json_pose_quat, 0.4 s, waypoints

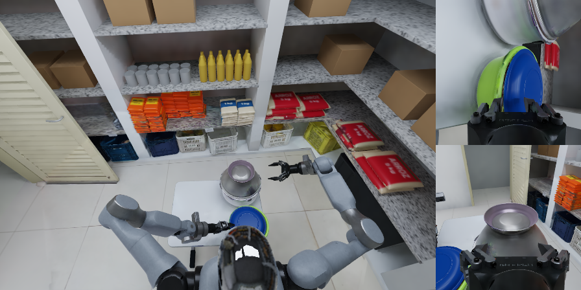R 548 -255 295, 23 86 -45, 97 -26 -1, 92. L 305 -12 116, 21 -81 -55, 9 -54 84, 40. Camera -92 57 1283, 66 -1 -75, -5 -100 -3
{"right": {"position": [0.548, -0.255, 0.295], "rotation": [0.322, -0.676, -0.516, -0.416], "gripper": 0.092}, "left": {"position": [0.305, -0.012, 0.116], "rotation": [0.471, 0.875, 0.089, 0.073], "gripper": 0.040}}

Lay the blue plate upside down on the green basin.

{"right": {"rotation": [0.322, -0.677, -0.516, -0.415]}, "left": {"position": [0.303, -0.019, 0.128], "rotation": [0.376, 0.920, 0.088, 0.068], "gripper": 0.056}}
